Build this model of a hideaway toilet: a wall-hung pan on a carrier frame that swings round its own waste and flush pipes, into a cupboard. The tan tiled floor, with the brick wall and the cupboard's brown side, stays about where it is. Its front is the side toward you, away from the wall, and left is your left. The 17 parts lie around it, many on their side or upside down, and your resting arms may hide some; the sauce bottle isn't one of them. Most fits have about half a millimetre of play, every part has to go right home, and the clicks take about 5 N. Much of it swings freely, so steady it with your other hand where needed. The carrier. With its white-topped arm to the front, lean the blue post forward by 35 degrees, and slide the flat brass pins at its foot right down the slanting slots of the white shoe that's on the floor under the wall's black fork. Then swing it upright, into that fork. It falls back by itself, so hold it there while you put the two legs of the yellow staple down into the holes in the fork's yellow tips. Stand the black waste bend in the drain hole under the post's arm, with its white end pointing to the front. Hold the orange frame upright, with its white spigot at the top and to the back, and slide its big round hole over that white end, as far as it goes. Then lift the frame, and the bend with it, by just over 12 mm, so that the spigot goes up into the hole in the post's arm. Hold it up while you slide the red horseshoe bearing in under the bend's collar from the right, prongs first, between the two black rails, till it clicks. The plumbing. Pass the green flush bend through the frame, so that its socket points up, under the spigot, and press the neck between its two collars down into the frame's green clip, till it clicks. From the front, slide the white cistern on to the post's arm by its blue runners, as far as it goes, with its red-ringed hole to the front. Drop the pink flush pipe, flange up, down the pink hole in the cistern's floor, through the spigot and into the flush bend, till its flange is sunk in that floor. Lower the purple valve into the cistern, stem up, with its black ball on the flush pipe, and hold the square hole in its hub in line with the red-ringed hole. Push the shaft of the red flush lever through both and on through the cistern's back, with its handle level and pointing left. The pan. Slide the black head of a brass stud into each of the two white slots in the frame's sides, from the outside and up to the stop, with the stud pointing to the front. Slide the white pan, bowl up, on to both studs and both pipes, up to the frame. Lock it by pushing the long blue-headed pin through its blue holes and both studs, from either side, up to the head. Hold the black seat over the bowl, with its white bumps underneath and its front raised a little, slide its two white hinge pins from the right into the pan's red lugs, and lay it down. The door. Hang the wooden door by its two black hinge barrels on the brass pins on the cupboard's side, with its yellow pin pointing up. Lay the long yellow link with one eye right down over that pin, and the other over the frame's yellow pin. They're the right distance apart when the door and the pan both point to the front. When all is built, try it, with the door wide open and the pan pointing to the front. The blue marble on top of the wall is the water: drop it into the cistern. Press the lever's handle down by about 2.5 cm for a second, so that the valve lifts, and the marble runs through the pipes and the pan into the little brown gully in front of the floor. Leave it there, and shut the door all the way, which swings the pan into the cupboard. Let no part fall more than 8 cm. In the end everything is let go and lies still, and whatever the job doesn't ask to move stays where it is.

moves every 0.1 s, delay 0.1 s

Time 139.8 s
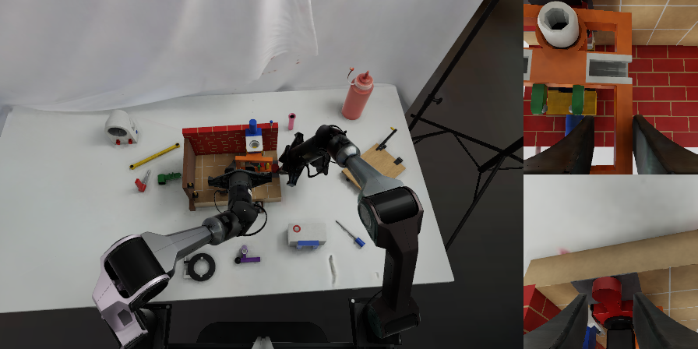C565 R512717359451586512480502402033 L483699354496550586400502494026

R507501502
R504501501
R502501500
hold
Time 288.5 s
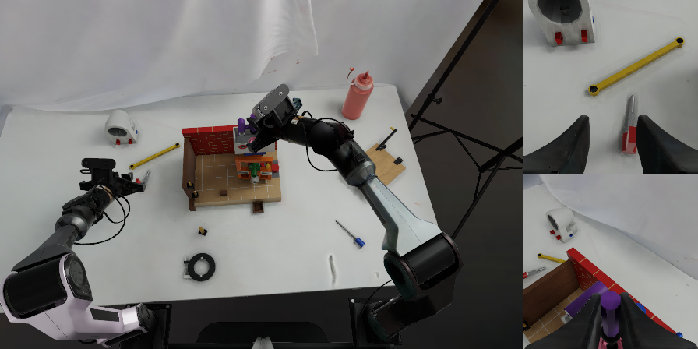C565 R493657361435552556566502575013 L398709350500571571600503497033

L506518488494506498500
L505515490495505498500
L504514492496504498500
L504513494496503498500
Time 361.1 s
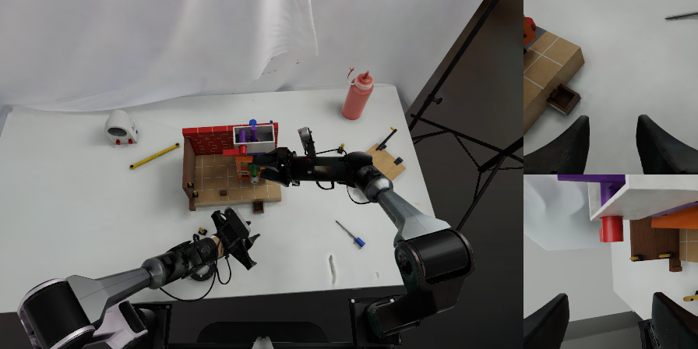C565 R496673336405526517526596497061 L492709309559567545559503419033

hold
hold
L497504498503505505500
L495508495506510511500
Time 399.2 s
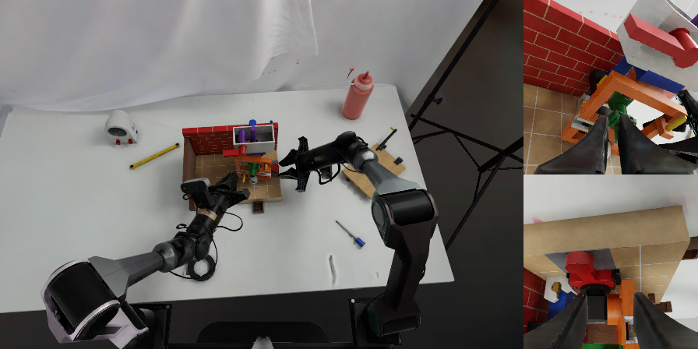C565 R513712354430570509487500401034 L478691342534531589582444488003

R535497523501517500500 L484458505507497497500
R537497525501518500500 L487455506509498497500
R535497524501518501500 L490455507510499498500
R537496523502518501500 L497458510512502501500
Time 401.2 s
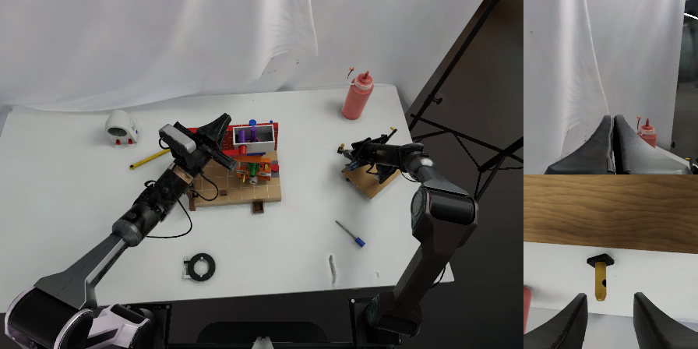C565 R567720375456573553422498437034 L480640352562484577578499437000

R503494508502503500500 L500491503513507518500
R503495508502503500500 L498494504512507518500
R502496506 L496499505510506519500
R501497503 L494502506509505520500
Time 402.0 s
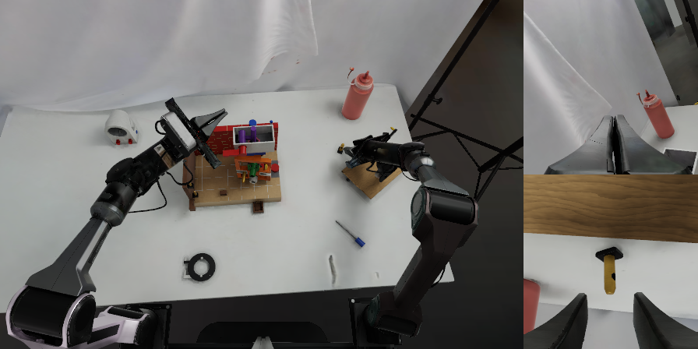C565 R568719377457572555420499439034 L478639354577498563557547432000

L477518512504500523500
L475521514503500523500
L480530514499499517500
L487537513495499511500
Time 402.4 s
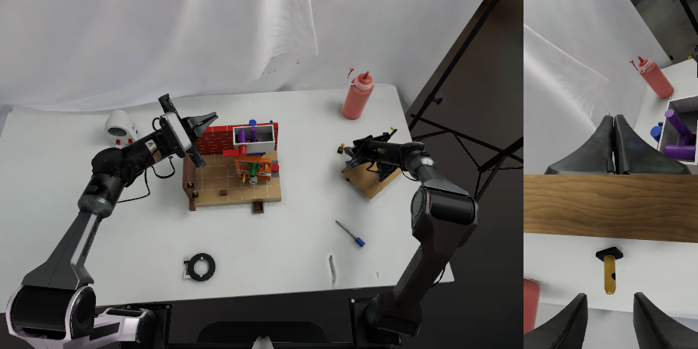C565 R568719377457572555420499439034 L472645356577515562540563434000

L492542513492498507500
L495546510491499505500
L496547507491499505500
L497547506491499505500
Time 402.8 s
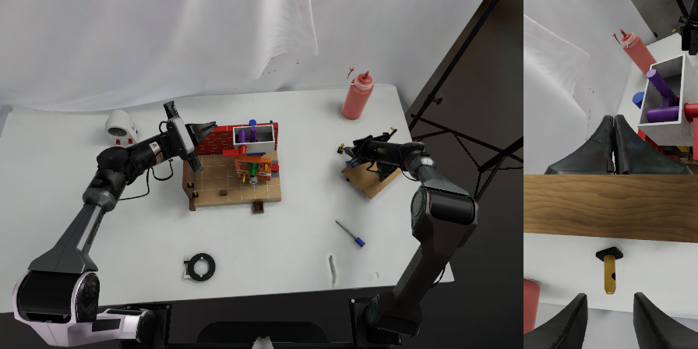C565 R568719377457572555420499439034 L471658358576526559534561428000

L497547505491499504500
L498547504491498504500
L498534503493498503500
L498533502493498503500
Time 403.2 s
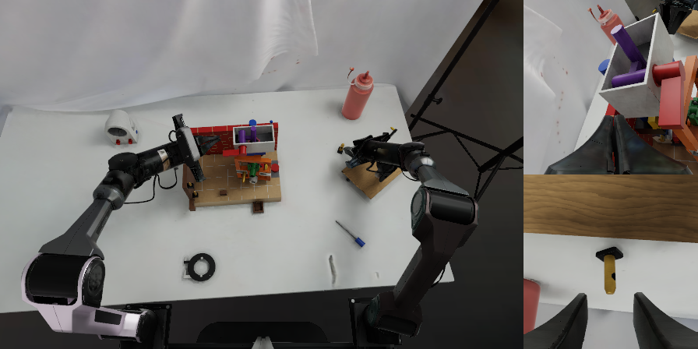C565 R568719377457572555420499439034 L471673358576535555531555422000

L497536502493498503500
L497544499491498504500
L497544498491498504500
L497535499493498504500
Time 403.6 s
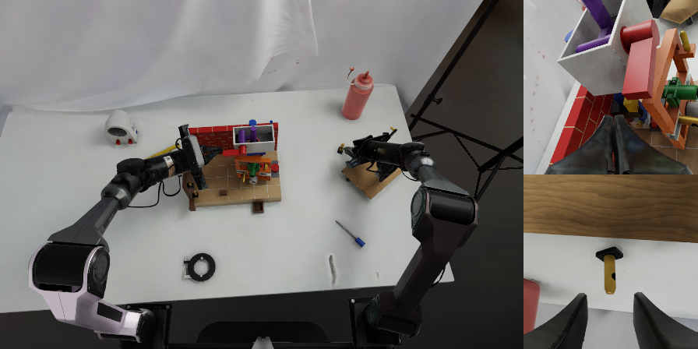C565 R568719377457572555420499439034 L471685356575542551528549417000

L499529500495498503500
L500525501495498502500
L501522501496498502500
L500517502497498502500
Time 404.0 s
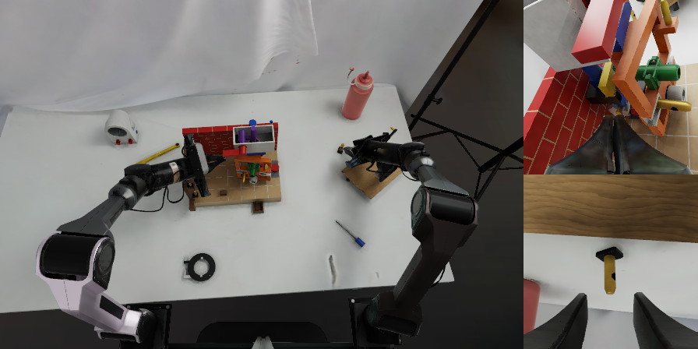C565 R568719377457572555420499439034 L472694355575547547526544414000

L502512504498497502500
L504509506498497501500
L505508506499497501500
L504507507
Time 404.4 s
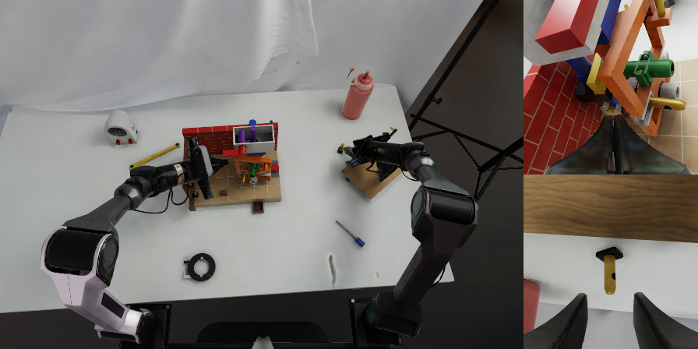C565 R568719377457572555420499439034 L474698354574549546526542413000

L504505508
L504505508
L503503508
L501501508
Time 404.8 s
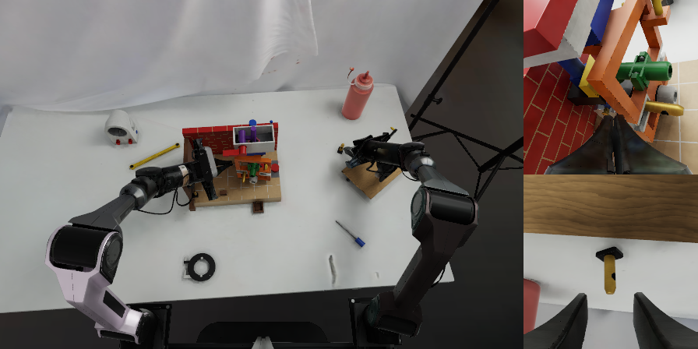C565 R568719377457572555420499439034 L476699354574549546526542413000

L499500508
L498500508
L497500508
L497500507
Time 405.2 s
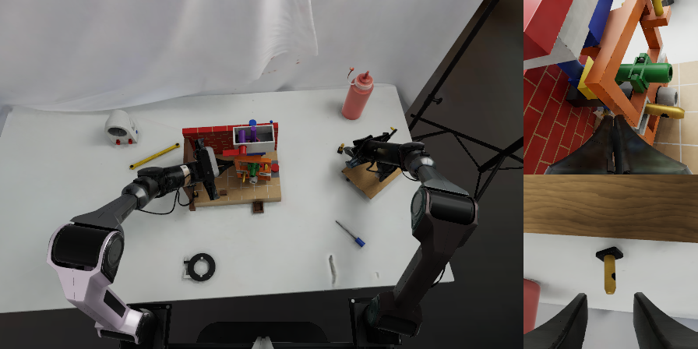C565 R568719377457572555420499439034 L477700355574549546526542413000

L498500506
L498500504
L499500502
hold
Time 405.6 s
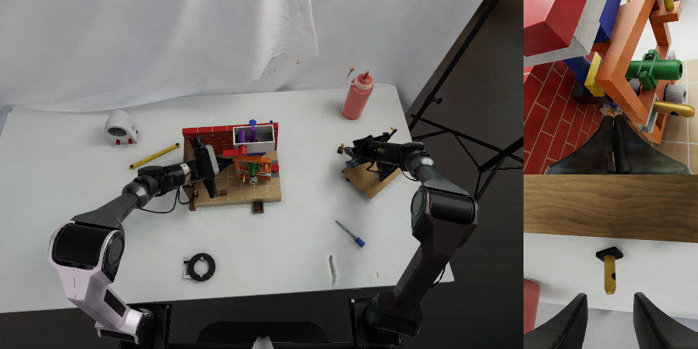C565 R568719377457572555420499439034 L476700356573549548527543414000

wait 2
L502501500
L505501499500501499500
L507501499
L506501498
L505500497
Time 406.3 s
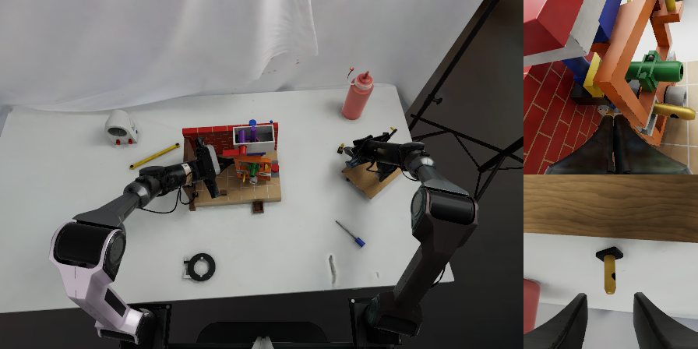C565 R568719377457572555420499439034 L477700356573549547528542414000

L504500496
L503500495
L503501494
L503501493
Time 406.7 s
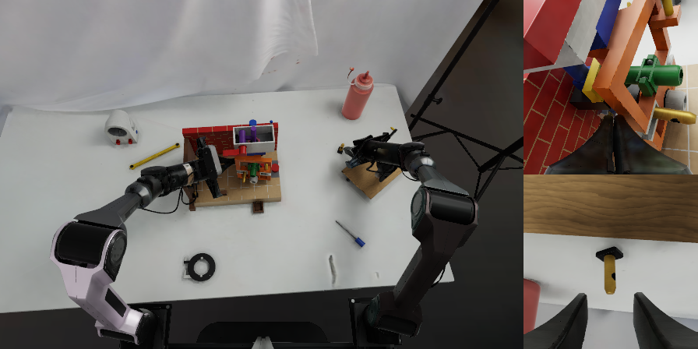C565 R568719377457572555420499439034 L478700356573549548528543414000

L503501493
L502500494
L502499495
L502499495
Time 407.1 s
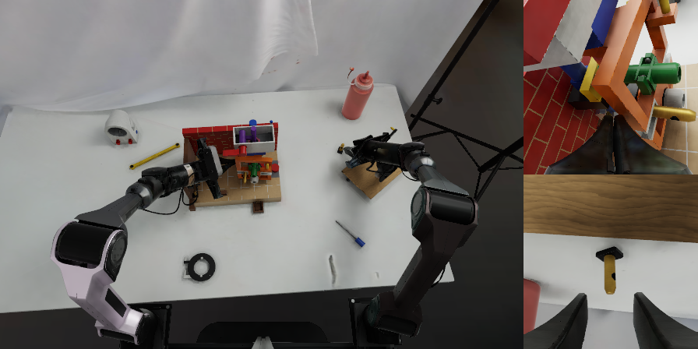C565 R568719377457572555420499439034 L479700356573549548528543414000

L501499495
L501499497
hold
hold
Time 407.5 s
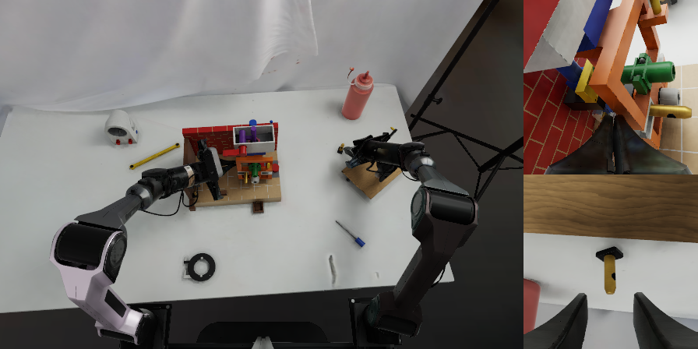C565 R568719377457572555420499439034 L479701355573549547527543414000

hold
R495506505501500500500
R492511510
R490514512502499500500
R492514508
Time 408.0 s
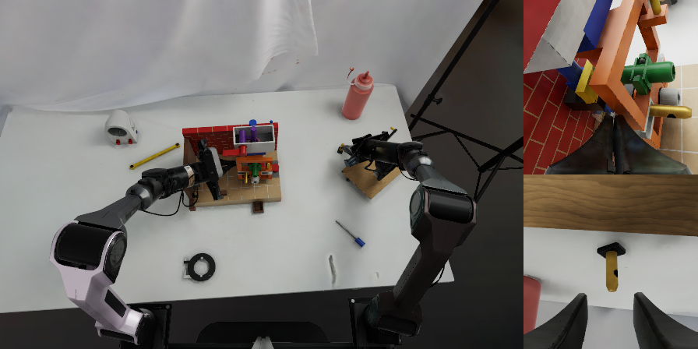C565 R567719379458571557420500440034 L479700355573549547527543414000

R493514506
R495513506
R495513506
R496511503
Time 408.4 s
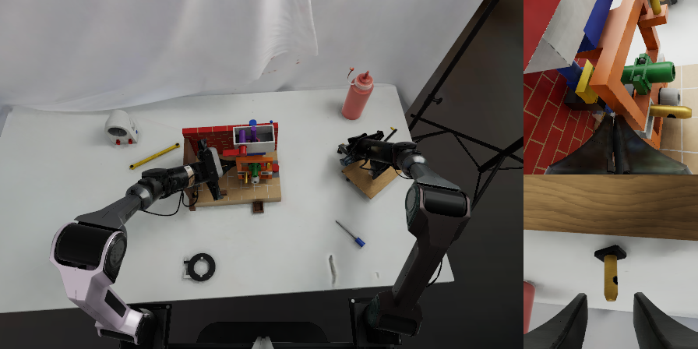C565 R565722381457570557420500440034 L479700355573549547527543414000

R496511503
R496511504
R496512505
R496512504
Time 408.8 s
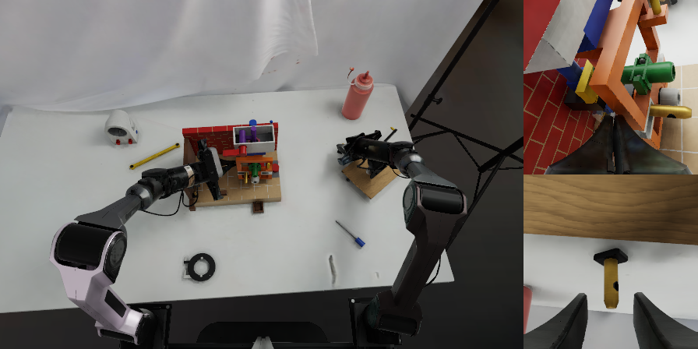C565 R564723383457570557420500440034 L479700355573549547527543414000

R497510502
R498508500
R498507500499499500466
R499506500499499500466
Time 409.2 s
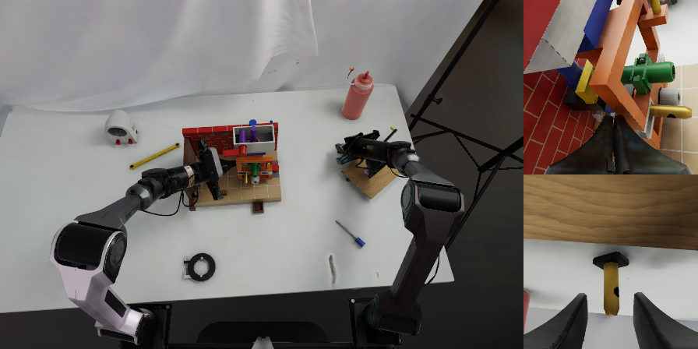C565 R563725383457570557420500440027 L479700355573549547527543414000

R499506499499499500481
R498507499499499500490
R498506498499499500490
R498506498499499500490
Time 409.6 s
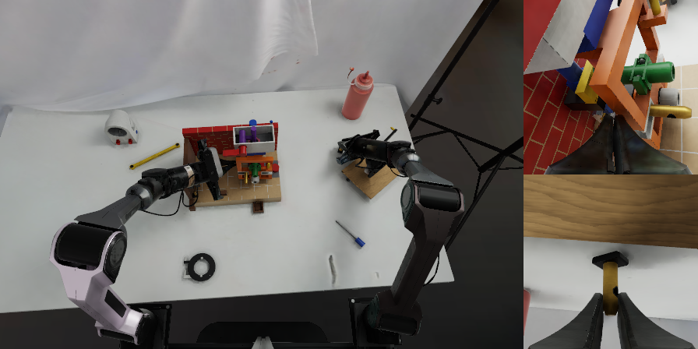C565 R563725384457570557420501440011 L479700355573549547527543414000

R499505498
R499505498
R499505498
R499505498
R499504498
R499504498
R499504498
R499504498
R499503498
R499503498
R499503498
R499503498
R500503499
R500503499
R499502499
R500502499
R500502499
R500502499
R500502499
R499502499
R500493499
R500484500
R500477500
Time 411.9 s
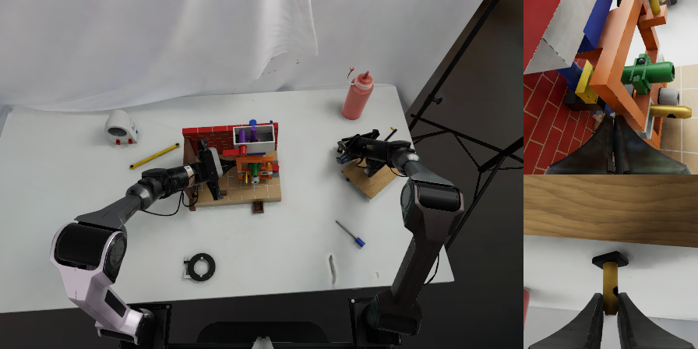C565 R563725384457570557420500440011 L479700355573549547527543414000

R500470500
R500471501
R501472504504500500490
R502473507506501500490
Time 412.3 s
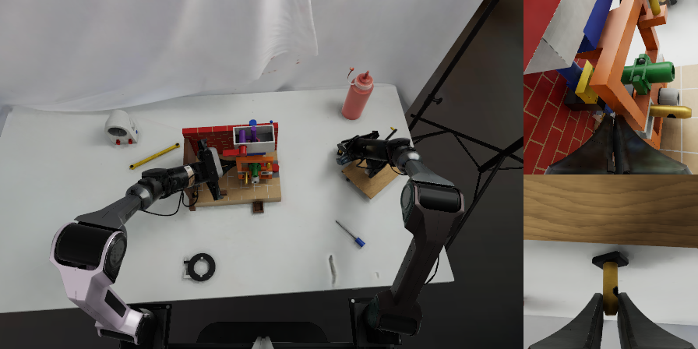C565 R562725382457573553421497439011 L479700355573549547527543414000

R502472508506501500490
R502473508506501500490
R502473508506501500490
R502476507505501500490
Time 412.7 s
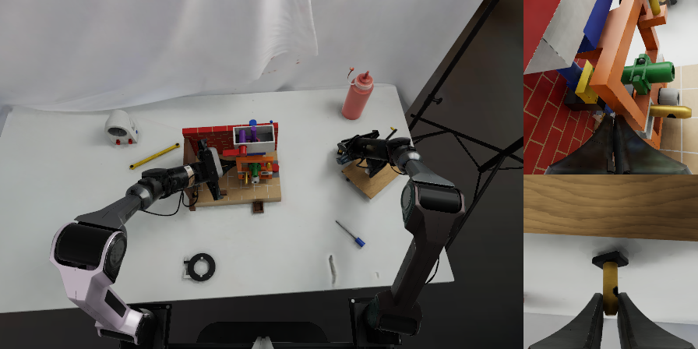C565 R562722382457572554421499439011 L479700355573549547527543414000

R502483505504501500490
R502490504
R501495503
R501498502
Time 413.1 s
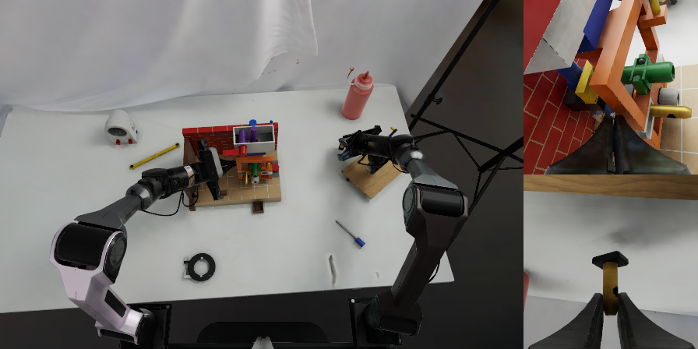C565 R562718383457571556421500439011 L479700355573549547527543414000

hold
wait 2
R493502493501495494490
R486504486501490488490
R482506480502487483490
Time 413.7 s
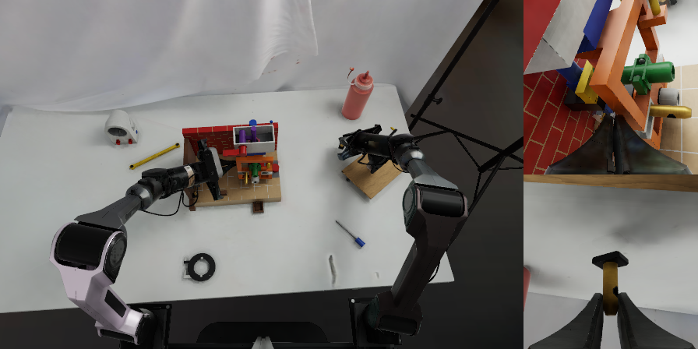C565 R562717383457571557422503438011 L479700355573549547527543414000

R481510476502485480490
R483511475502485480490
R485510475503484480490
R487509476504484480490
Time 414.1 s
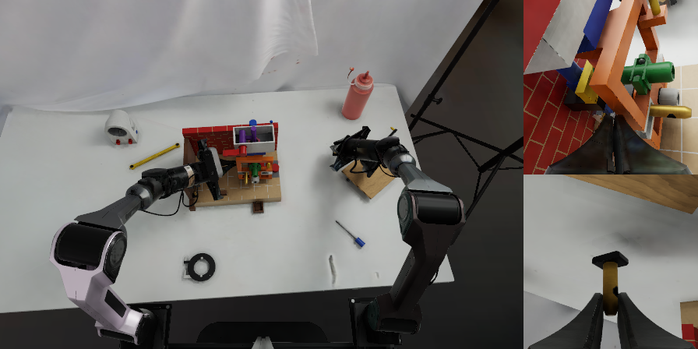C565 R554718376461576552435518426011 L479700355573549547527543414000

R488508476504484480490
R489507478505484480490
R489507479506483480490
R489507482507483481490
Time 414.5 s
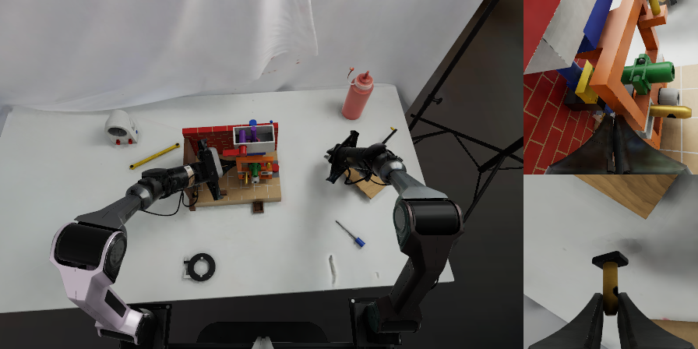C565 R549719368467580550455533417011 L479700355573549547527543414000

R488507485507483481490
R488506487507483481490
R488505488508482481490
R488504489509482482490
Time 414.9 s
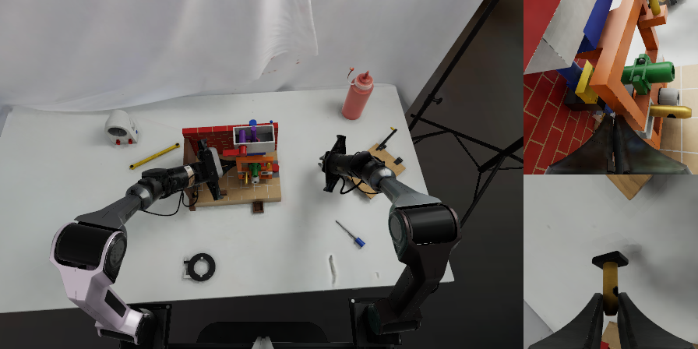C565 R544720364472582551478546414011 L479700355573549547527543414000

R487503489509482482490
R487503489509483482490
R487502489510483483490
R488501489510482483490
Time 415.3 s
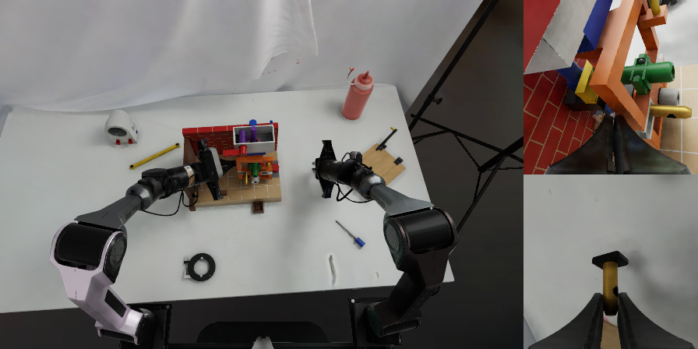C565 R538720360475581553503556417011 L479700355573549547527543414000

R488500489510482483490
R487499490511483484490
R486498490511482483490
R486497489512482483490
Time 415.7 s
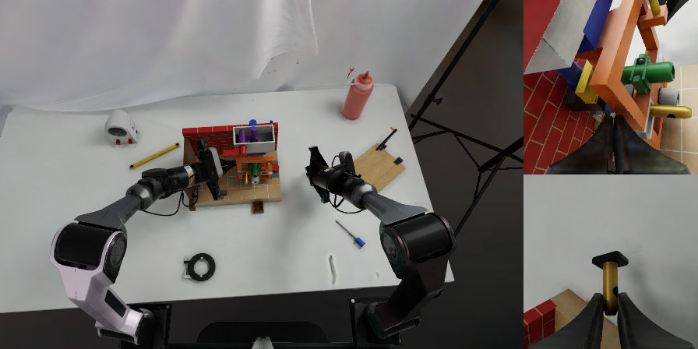C565 R533719356477579557527562426011 L479700355573549547527543414000

R486496489512482483490
R486496489512482483490
R486495489512482484490
R487495488512483485490
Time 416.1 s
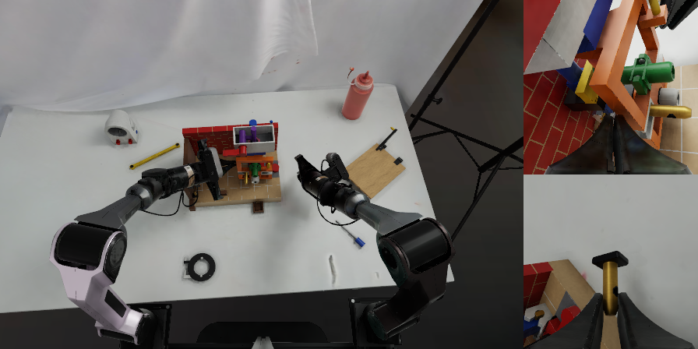C565 R527718352476575562550564442011 L479700355573549547527543414000

R486494488513483485490
R485493488513482485490
R485493488514482485490
R484492487514481485490
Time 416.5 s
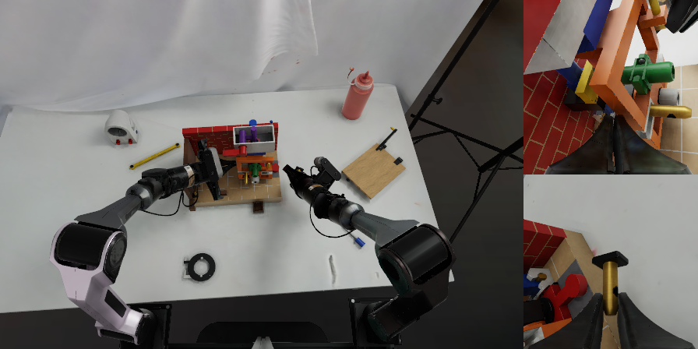C565 R522716348473570566568562461011 L479700355573549547527543414000

R484492486515481486490
R490494491511487490490
R491494492510489491490
R491494492510489491490
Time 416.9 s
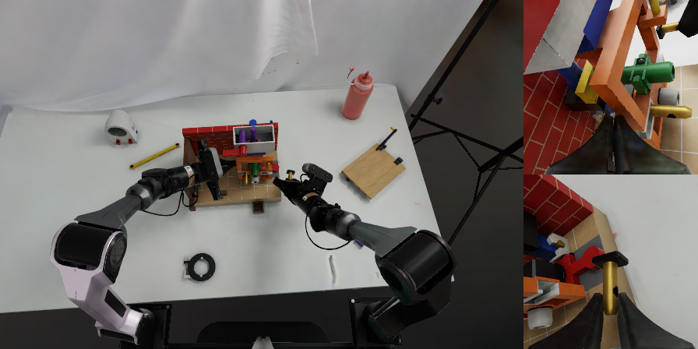C565 R517713344469566569580558481011 L479700355573549547527543414000

R491494491510489491490
R494496493508492493490
R495498498506494495490
R495498502505496496490
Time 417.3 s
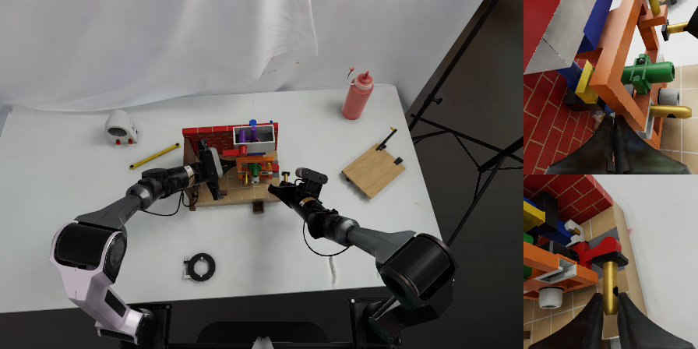C565 R514712342466563570584554492011 L479700355573549547527543414000

R494498503505496496490
R493498505505496496490
R492498507505497497490
R494500507504498498490
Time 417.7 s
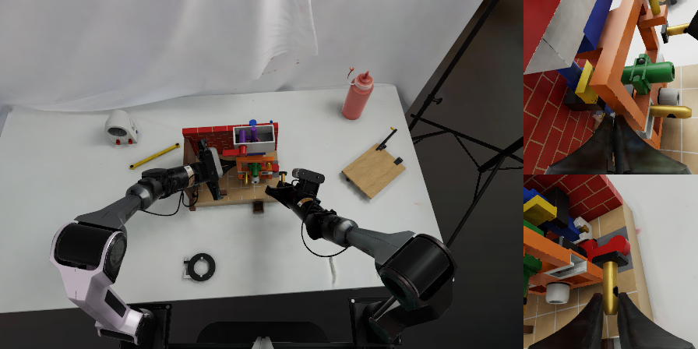C565 R512711342465562571585552497011 L479700355573549547527543414000

R497502505503499498490
R499502504502499498490
R499502503502499498490
R499502503502499498490
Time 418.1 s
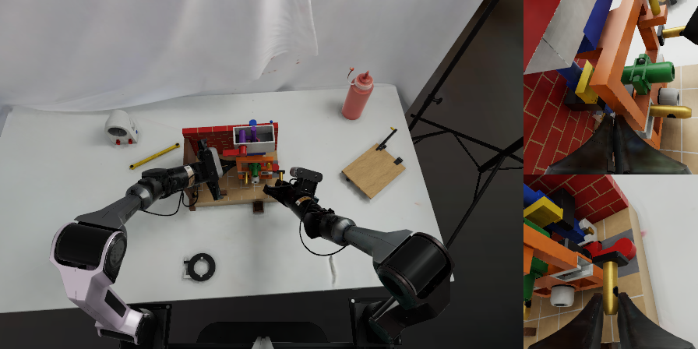C565 R511711342465561571585552498011 L479700355573549547527543414000

R500502502502499498490
R500501502
hold
hold
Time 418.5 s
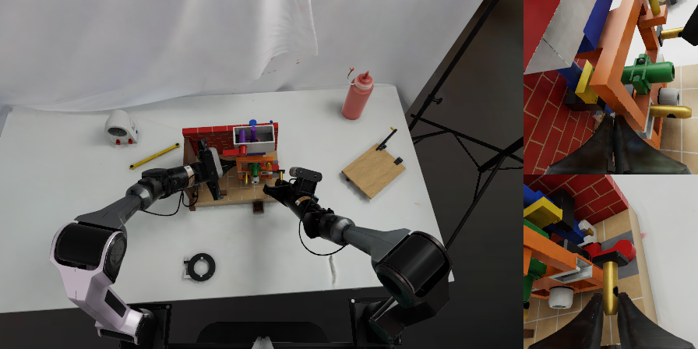C565 R511711343465561572586551499011 L479700355573549547527543414000

hold
hold
hold
R497500500
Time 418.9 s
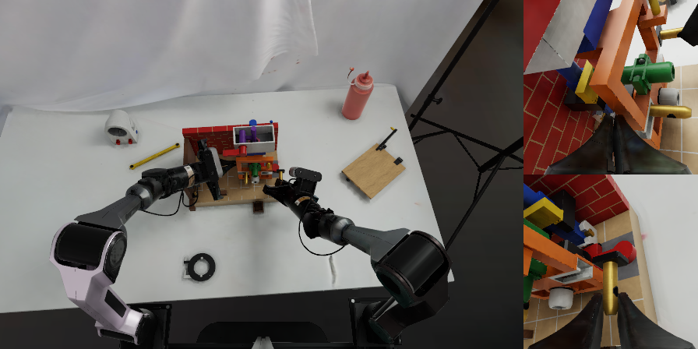C565 R511711343465560572586551499011 L479700355573549547527543414000

R494500501500499499490
R493500502
R496500501
hold
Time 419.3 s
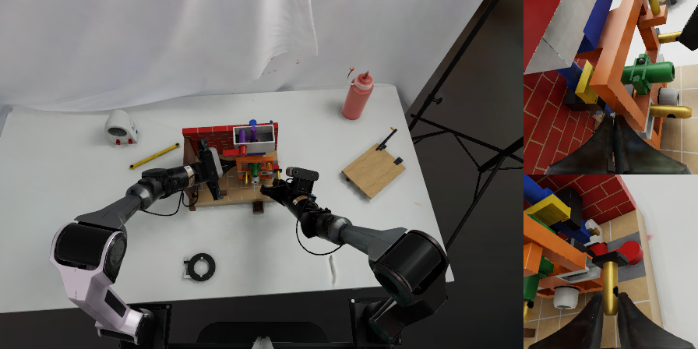C565 R509711344464560572587550502011 L479700355573549547527543414000

hold
hold
hold
R500501500500501500490
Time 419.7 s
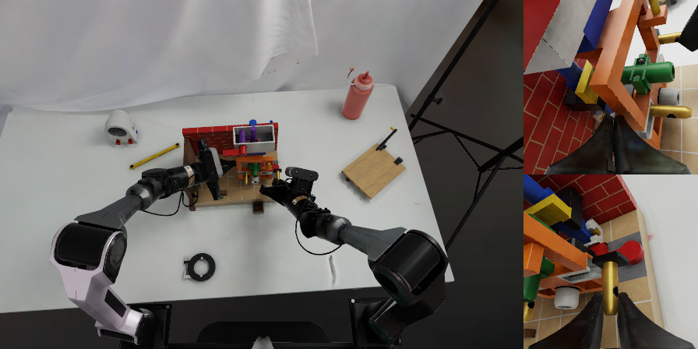C565 R509711344465560572587550501011 L479700355573549547527543414000

hold
hold
hold
hold
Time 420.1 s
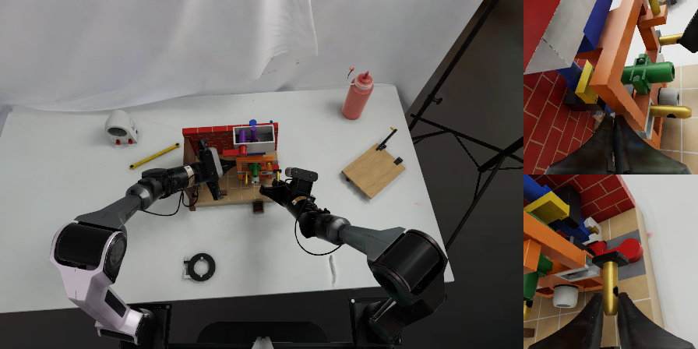C565 R509711343465560572587549501011 L479700355573549547527543414000

hold
hold
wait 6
R498500500
R496500500
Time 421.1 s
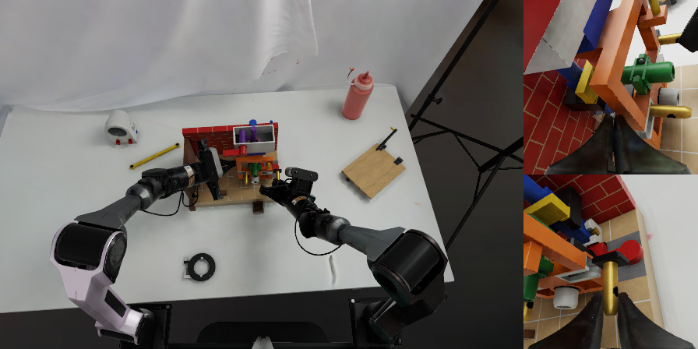C565 R509711343465560572587550501011 L479700355573549547527543414000

R494500500
R494500501
R496500501
hold
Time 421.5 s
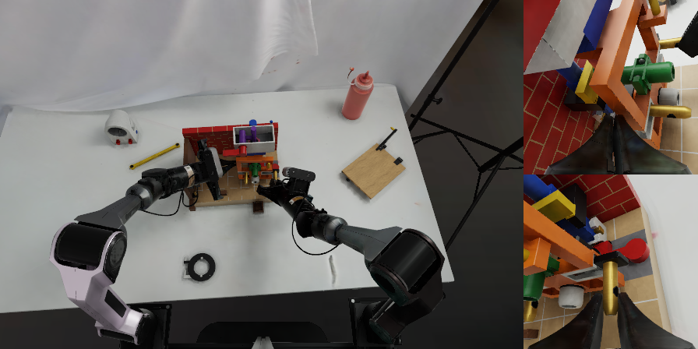C565 R507711344465560572587550501011 L479700355573549547527543414000

hold
hold
R496500500
R492500500
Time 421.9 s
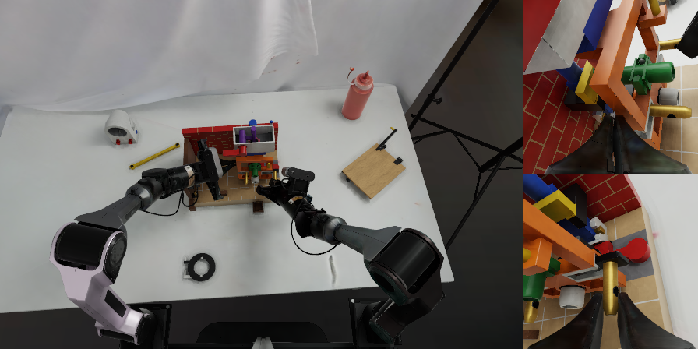C565 R507711344465560572587550501011 L479700355573549547527543414000

R490500500
R494500500
R494500500
R493500500
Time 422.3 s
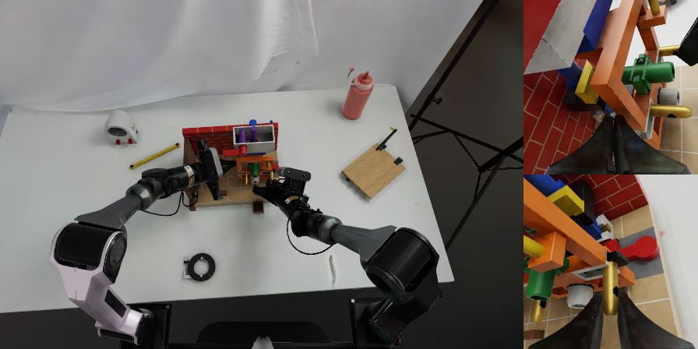C565 R504711344465560572587550501011 L479700355573549547527543414000

R491499500
R489499500
R490500500
R491499500500498498490
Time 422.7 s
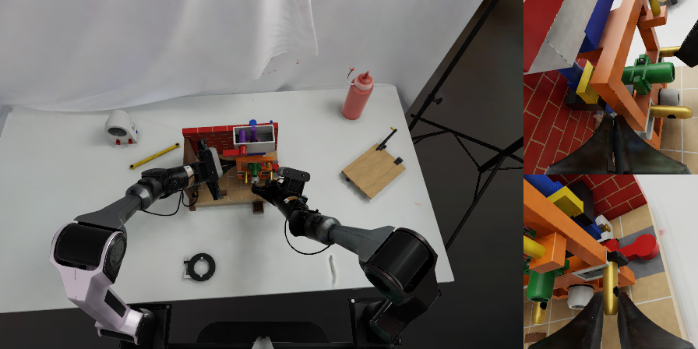C565 R504711344467560573586550498011 L479700355573549547527543414000

R491499500501497498490
R491500500501496498490
R492500500501496499490
R492499500501496499490
